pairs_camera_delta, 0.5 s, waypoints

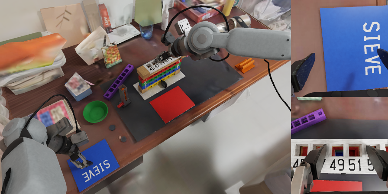R 73 -175 849, -32 3 95, 82 -49 29, 64. L -234 230 758, 27 45 85, 53 67 -52, 92. Camera 814, -1 -52 -86

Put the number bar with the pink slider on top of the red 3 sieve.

R: position x=-1 y=+8 z=+14 rotation rx=-0.3 ry=-0.1 rz=+0.1 grip=-41 | L: position x=+0 y=+0 z=+0 rotation rx=+0.0 ry=+0.0 rz=+0.1
